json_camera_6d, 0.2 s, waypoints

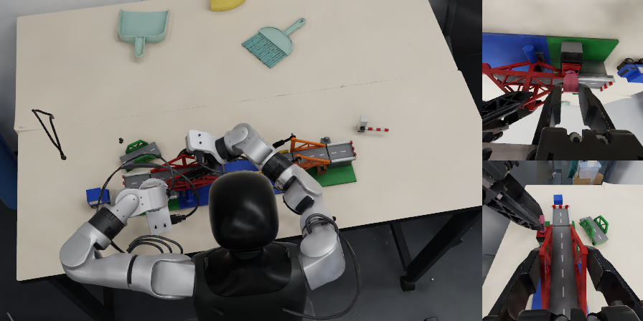R -136 16 1400, -85 37 38, -16 -86 49, 52. L -195 71 1385, -8 -4 100, -98 17 -7, 22. Camera 1332, 0 -49 -87
{"right": {"position": [-0.136, 0.016, 1.400], "rotation": [-0.504, -0.352, -0.789, -0.160, -0.859, 0.486], "gripper": 0.052}, "left": {"position": [-0.195, 0.071, 1.385], "rotation": [0.165, 0.985, 0.056, -0.983, 0.168, -0.070], "gripper": 0.022}}

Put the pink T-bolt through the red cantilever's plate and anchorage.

{"right": {"position": [-0.136, 0.016, 1.401], "rotation": [-0.503, -0.352, -0.789, -0.160, -0.860, 0.485], "gripper": 0.038}, "left": {"position": [-0.194, 0.075, 1.387], "rotation": [0.153, 0.984, 0.087, -0.985, 0.159, -0.069], "gripper": 0.008}}
